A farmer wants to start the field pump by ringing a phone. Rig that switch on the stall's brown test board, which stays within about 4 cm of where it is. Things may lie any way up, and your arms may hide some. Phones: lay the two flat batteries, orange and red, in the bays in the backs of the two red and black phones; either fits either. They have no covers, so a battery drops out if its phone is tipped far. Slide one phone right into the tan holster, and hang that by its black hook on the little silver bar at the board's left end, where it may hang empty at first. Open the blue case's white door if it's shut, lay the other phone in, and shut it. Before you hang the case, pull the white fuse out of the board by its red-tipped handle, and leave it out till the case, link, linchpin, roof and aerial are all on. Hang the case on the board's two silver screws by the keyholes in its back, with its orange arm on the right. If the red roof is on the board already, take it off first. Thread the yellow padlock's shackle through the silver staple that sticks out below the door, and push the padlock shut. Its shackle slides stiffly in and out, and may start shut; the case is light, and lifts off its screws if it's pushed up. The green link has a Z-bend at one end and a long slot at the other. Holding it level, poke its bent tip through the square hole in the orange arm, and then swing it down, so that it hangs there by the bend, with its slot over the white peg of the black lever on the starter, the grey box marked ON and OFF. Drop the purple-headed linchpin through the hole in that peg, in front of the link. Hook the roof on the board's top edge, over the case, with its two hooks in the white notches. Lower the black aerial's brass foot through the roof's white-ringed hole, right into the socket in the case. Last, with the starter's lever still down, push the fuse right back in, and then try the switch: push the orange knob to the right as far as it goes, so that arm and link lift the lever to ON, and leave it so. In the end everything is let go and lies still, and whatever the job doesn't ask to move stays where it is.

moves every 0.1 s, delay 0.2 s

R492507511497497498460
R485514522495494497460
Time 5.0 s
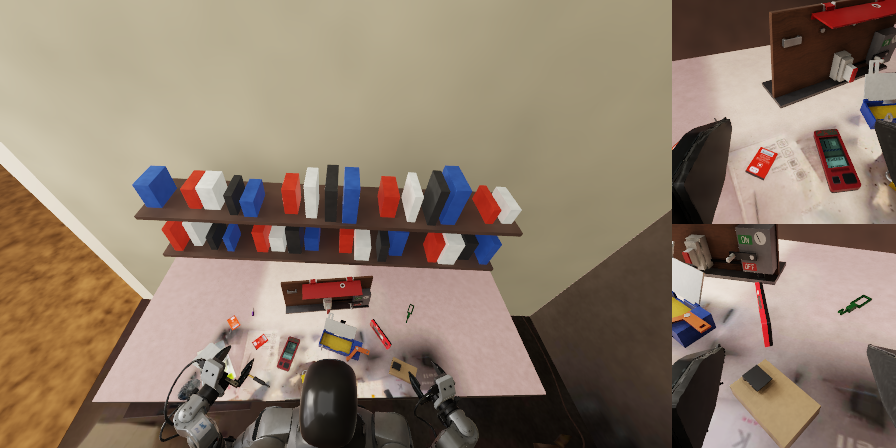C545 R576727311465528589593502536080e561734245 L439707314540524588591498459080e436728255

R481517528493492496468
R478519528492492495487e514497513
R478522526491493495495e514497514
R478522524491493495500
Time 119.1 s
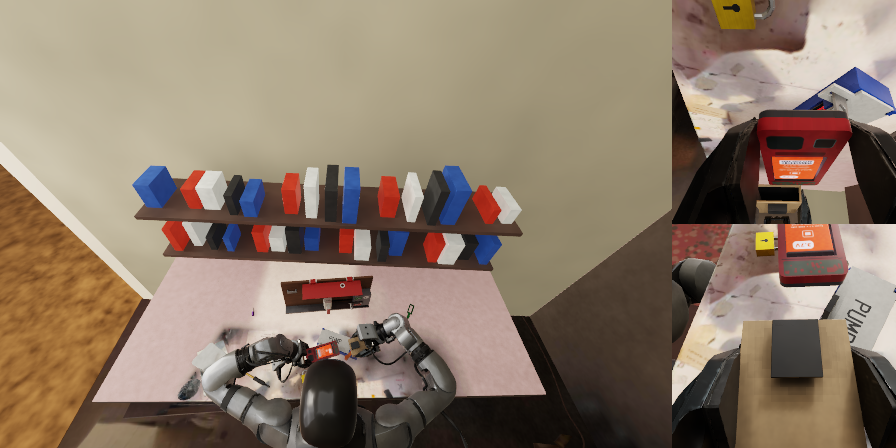C545 R524734327427565480476502597054e580702295 L488739321547587513472501596047e431695295

Re501494500 L505497501501501499490
Re501493500 L505497501
L505497502501501499490
R500502498 L506496501
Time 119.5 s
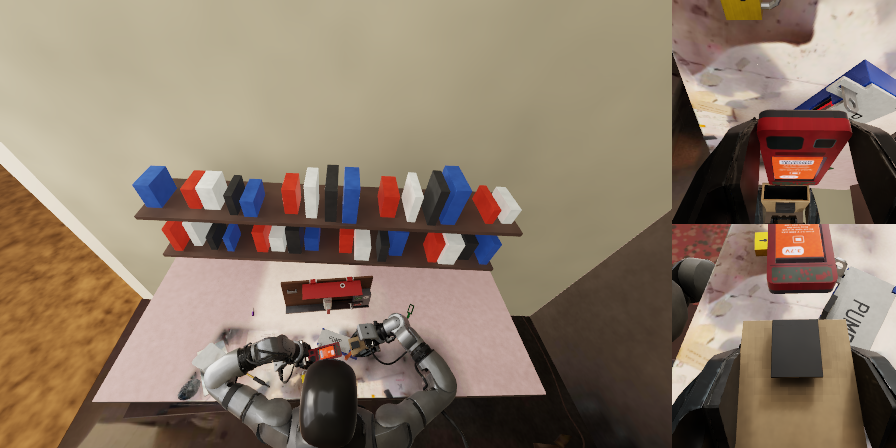C545 R524734328427566481476502597054e580701295 L489739320548587512474501596047e431696296

L505496502500501499490
L505496501
L505497502
L505497502501501499490
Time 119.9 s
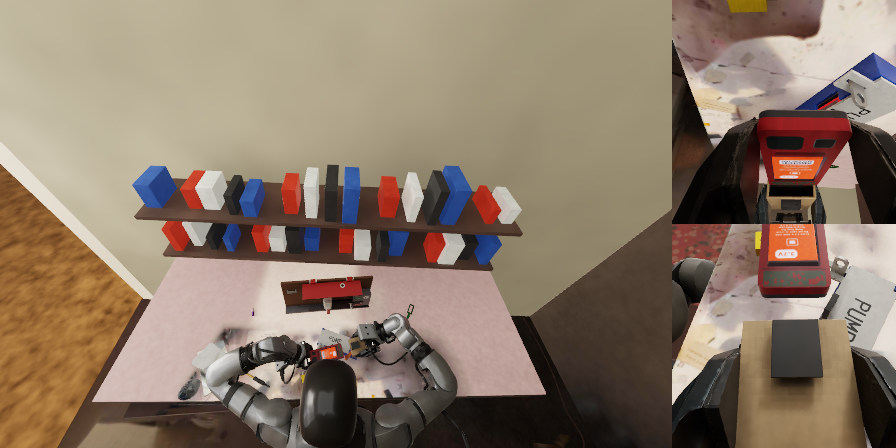C545 R524735327427565480476503597054e581700295 L491738319549587510476502597047e432696297

L504497503
L502496504
L502496504
L501497504
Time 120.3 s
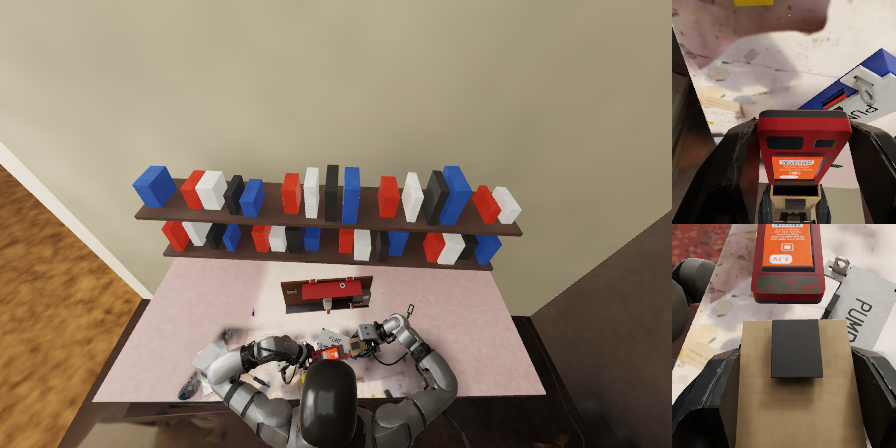C545 R524735327427565480476503597054e581700295 L492738319549587510477502597047e432696298

L501497504
L501497504
L500497503
L500498502
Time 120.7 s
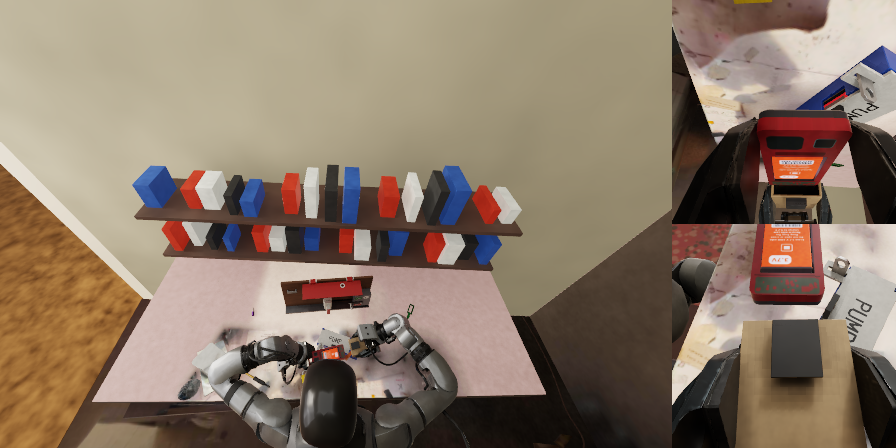C545 R524735327427565480476502597054e581700295 L493738319549586510477502597047e433696298

hold
hold
hold
hold
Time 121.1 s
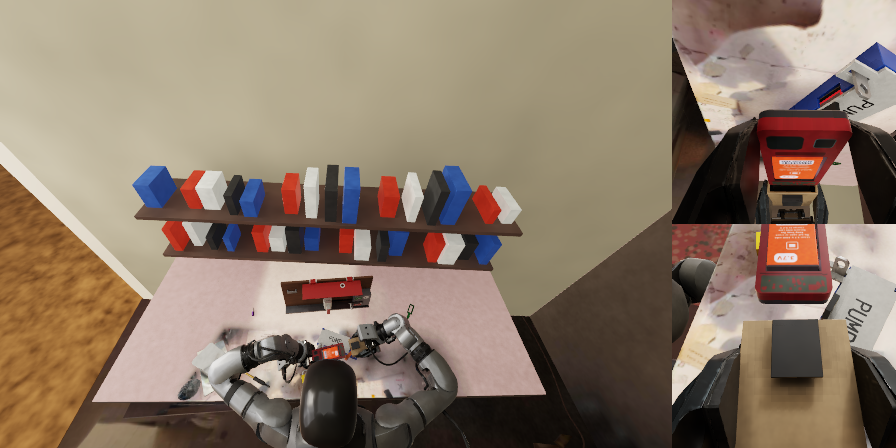C545 R524735327427565480476502597054e581700295 L493738320549586511476501597047e433696299

R497500500
R495501499
R493501498
R495502498
R495501498499501501490
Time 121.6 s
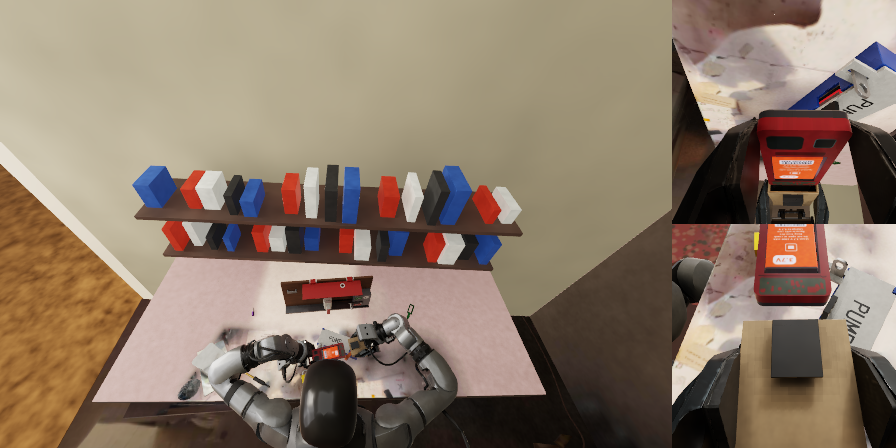C545 R523734327427566481476502597054e581700295 L493737320549586511476501597047e433696299

R494502498
R493502497
R494503497
R496502498
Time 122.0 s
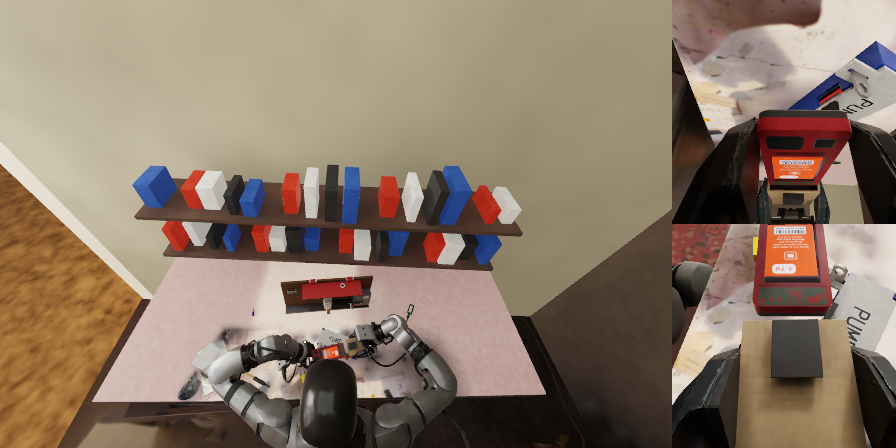C545 R521735327426565482477501597054e580700296 L493737320549586511476501597047e433696299

R498502498
R499502499
R499501499
R499501499
